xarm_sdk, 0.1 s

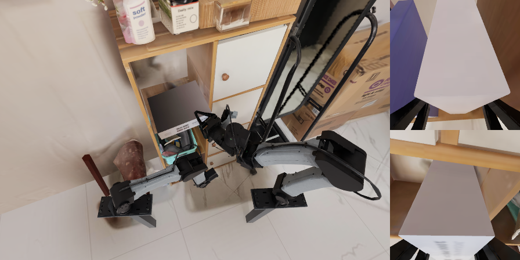R 259 -1 788, 78 62 -3, 6 -13 -99, 50. L 308 31 205, 82 25 -52, 28 -96 -2, 66. Camera -185 25 1392, 54 -1 -84, -5 -100 -2
right.set_servo_cartesian([258.8, -0.6, 788.4, -91.9, -7.9, -51.0])
right.set_gripper_position(432)
left.set_servo_cartesian([308.4, 30.6, 205.4, -177.5, -58.6, 14.0])
left.set_gripper_position(572)

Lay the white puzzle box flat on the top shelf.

right.set_servo_cartesian([264.8, 0.5, 753.3, -90.9, 0.6, -49.1])
right.set_gripper_position(70)
left.set_servo_cartesian([316.5, 30.6, 202.6, -176.1, -58.2, 11.6])
left.set_gripper_position(571)
